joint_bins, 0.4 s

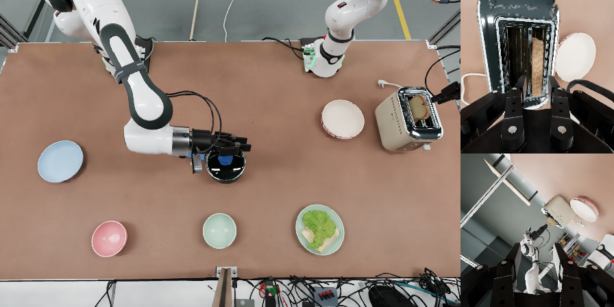R joints 46 31 -15 -91 102 120 17, 565 76 346, -2 97 -23, -72 -17 -67, 46. L joints 27 1 20 -120 -14 103 51, 354 830 259, -3 -38 -93, 4 -93 38, 34. Camera 832 25 1035, -32 0 -95, 1 100 0

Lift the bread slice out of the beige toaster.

128 128 128 128 128 128 128 133 128 127 128 128 128 128 128 98
